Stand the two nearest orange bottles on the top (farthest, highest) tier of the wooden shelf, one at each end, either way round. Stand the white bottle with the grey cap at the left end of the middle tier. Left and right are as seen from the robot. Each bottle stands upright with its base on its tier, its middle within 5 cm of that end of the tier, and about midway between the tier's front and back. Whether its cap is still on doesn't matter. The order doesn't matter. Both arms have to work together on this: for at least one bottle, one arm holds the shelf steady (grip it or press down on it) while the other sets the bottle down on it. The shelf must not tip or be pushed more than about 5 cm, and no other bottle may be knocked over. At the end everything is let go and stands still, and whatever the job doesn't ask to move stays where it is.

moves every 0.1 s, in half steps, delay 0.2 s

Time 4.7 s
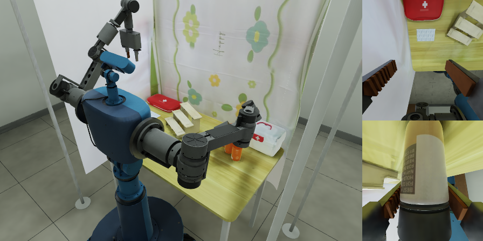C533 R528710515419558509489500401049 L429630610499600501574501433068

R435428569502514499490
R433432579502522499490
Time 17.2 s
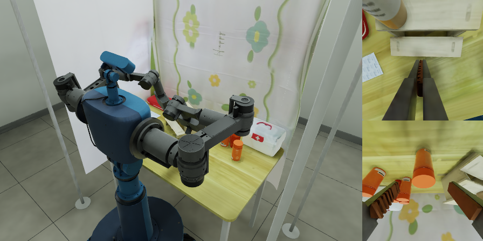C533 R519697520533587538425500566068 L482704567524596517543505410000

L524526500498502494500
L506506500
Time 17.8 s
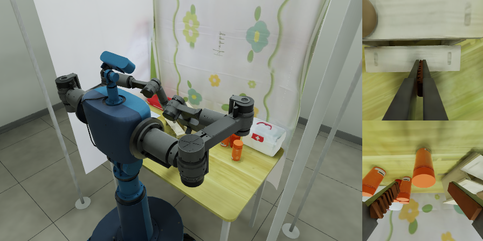C533 R520697520533587538425500566068 L489712565531594514541500409000

R510540515
R514554517
R517560520
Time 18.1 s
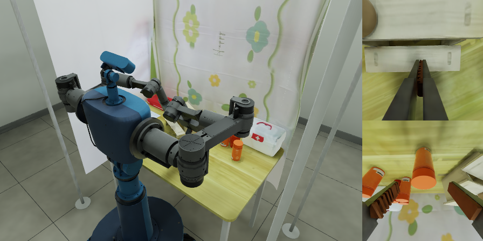C533 R520700521533586538424500566068 L489712565531594514541500409000

R514554517
R512546514
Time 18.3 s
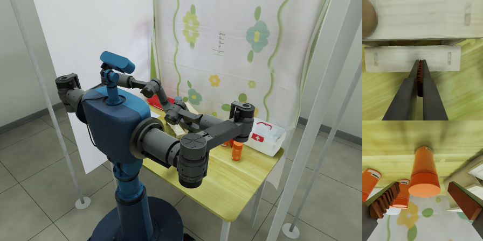C533 R522706523534586538425501566068 L489712565531594514541500409000

R508530509
R505520506
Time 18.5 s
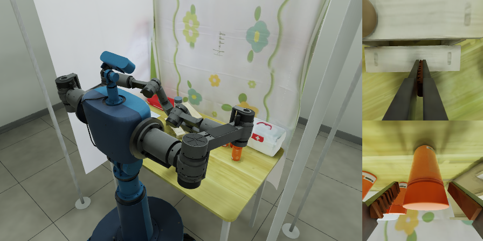C533 R524711525534586537425501566068 L489712565531594514541500409000

R501510504
hold
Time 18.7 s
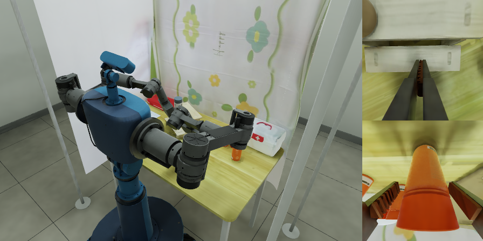C533 R525714526534587537425501566068 L489712565531594514541500409000

hold
hold
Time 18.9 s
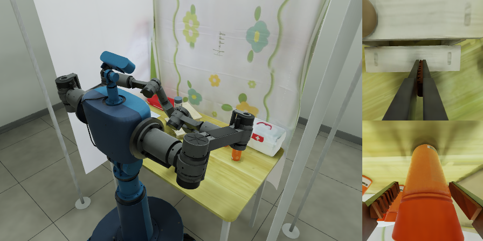C533 R525715526534587537425501566068 L489712565531594514541500409000

hold
R500500500501500502474
R500500500501500502474
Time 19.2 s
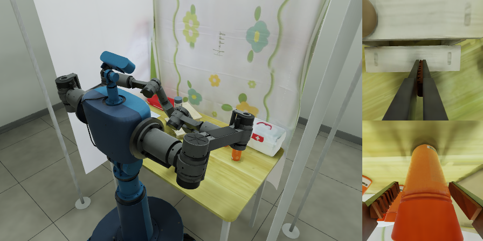C533 R525715526534587537425501566068 L489712565531594514541500409000

R502500499500500500492
R500500500500500500493
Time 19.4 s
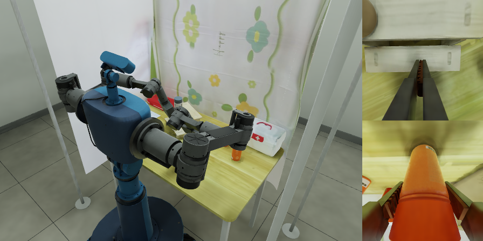C533 R525715526533587538424500565050 L489712565531594514541500409000

R500500500500500500493
R500500500500500500493
R500484500 L503508500
R500468500 L506516500
R501436520500492500490 L507522502
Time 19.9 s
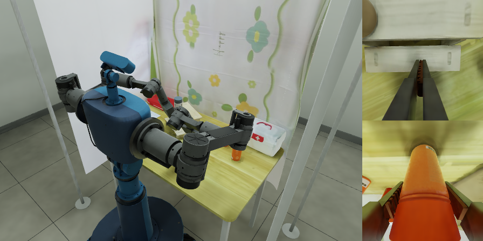C533 R525715526533587538424500565049 L489712566531594514541500409000

R501410538500482500490 L508526501
R503392558502472499490 L508524501
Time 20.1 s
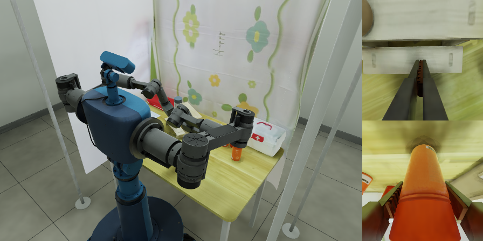C533 R524710527532587538423500564049 L490714566531594514541500409000

R500386571502466499490 L507520502
R497392585500464500490 L505516503
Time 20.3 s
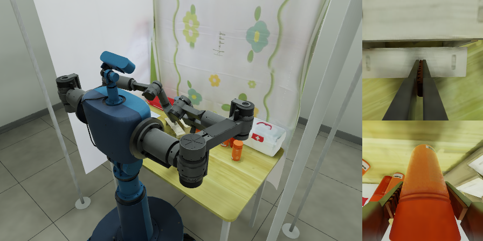C533 R525700532529587540418501558049 L491717566531594514541500409000

R492404594501462502490 L504512502
R484434598501464502490 L503508500
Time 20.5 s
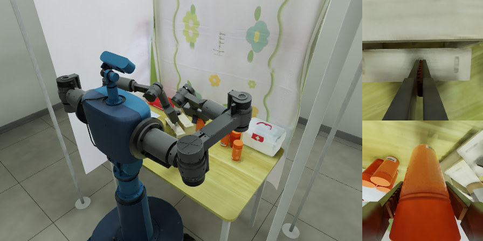C533 R525691537525587543413501549049 L491718566531594514541500409000

R480460599501464502490 L502506499
R477494586501470502490 L500506500
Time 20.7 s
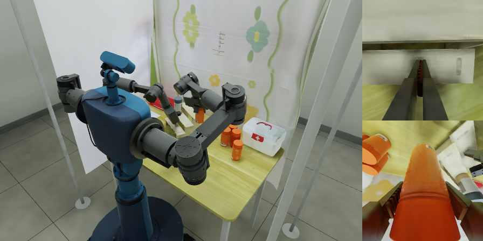C533 R525679550517587547405501532049 L492720567531594514541500409000

R479514574501476502490 L500506500
R486514539500486500490
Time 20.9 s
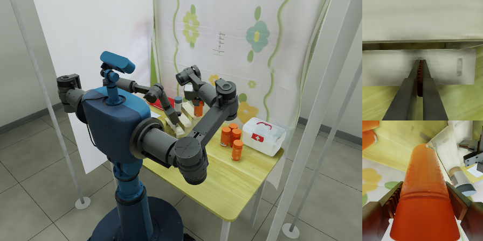C533 R523676560510587549402501519049 L492720566531594514541500409000

R494506508
R500500500 L500500500500500500500
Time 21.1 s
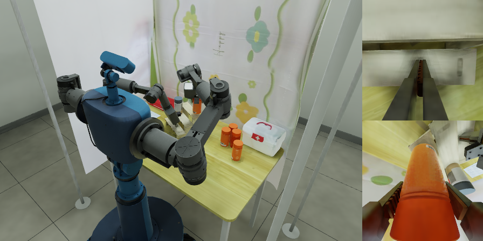C533 R521678567506586550401501511049 L492720567531594515540501409000

R500500500 L500500500
hold
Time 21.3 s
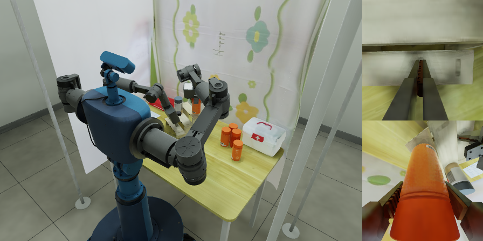C533 R521678567506586550401501511049 L493719567532594515540501408000

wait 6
L500502500
L500504500
L500506500
L500504500
L500504500
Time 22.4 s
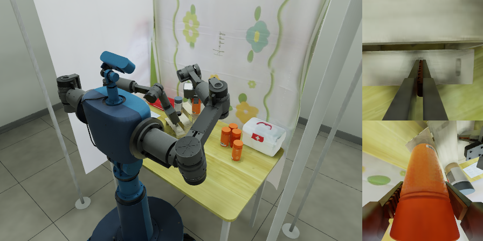C533 R521678567506586550401501511049 L492720567532594515540501408000

hold
hold
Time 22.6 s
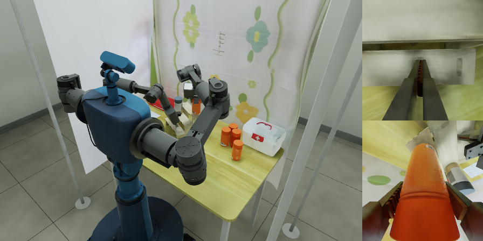C533 R521678567506586550401501511049 L492720567531594515540501408000

hold
hold
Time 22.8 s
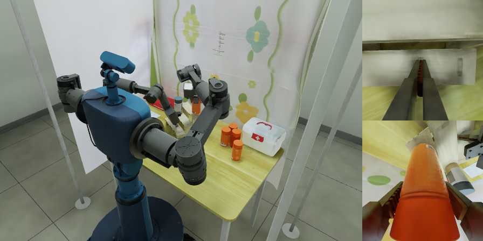C533 R521678567506586550401501511049 L492720567531594515540501408000

hold
R500512500
R501524502
R501526502
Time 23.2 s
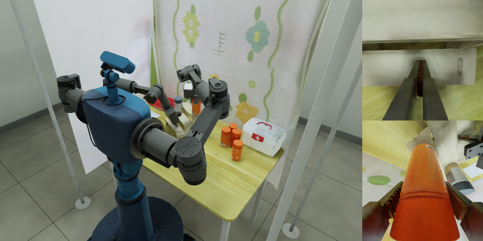C533 R521678567506587550401501511049 L492720567531594515540501408000

R500522500
R500516500
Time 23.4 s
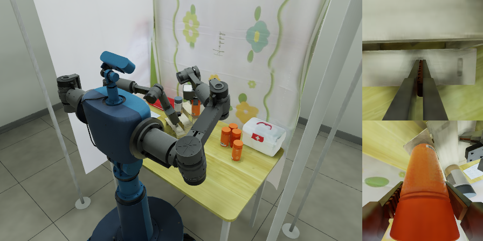C533 R520681568506587550401501510049 L492720567531594515540501408000

R500510500
R500504500
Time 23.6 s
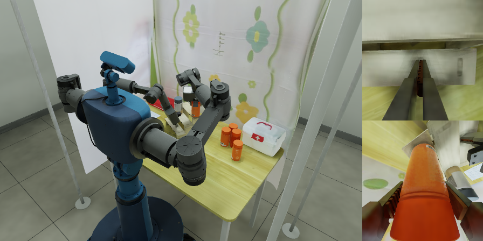C533 R520683568506587550401501510049 L492720567531594515540501408000

hold
hold
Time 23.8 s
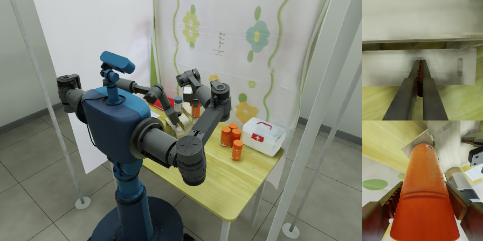C533 R520684568506586550401501510049 L492720567531594515540501408000

hold
R500502500500500500519
R500502500500500500519
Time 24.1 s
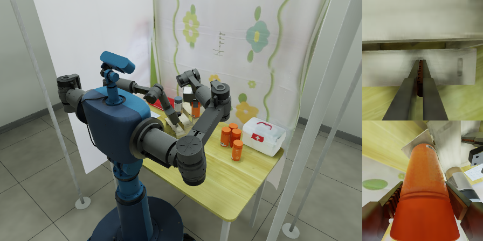C533 R520684568506586550401501510049 L492720567531594515540501408000

R500500500500500500507
hold
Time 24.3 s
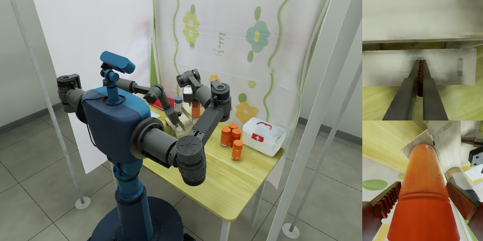C533 R520684568506586550401501510064 L492720567531594515540501408000

hold
hold
